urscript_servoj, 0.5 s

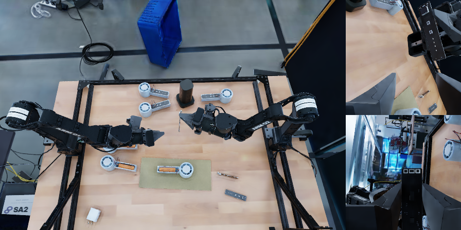R joints -1 97 31 63 22 84, 85 -29 179, 42 90 -7, 9 -12 -99, 20. L joints -7 79 30 28 -23 -68, 20 66 162, 29 -89 -35, -40 -44 80, 40. Camera -307 14 1035, 42 -1 -91, -2 -100 0
servoj([-0.0150, 1.6961, 0.5339, 1.0926, 0.3865, 1.4701]) # right
rq_move(192) # right
servoj([-0.1150, 1.3841, 0.5230, 0.4893, -0.4023, -1.1791]) # left
rq_move(126) # left

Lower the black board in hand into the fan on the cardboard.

servoj([-0.0183, 1.7705, 0.5966, 1.1715, 0.3997, 1.5671]) # right
rq_move(241) # right
servoj([-0.0487, 1.6614, 0.4757, 1.1843, -0.5211, -1.5629]) # left
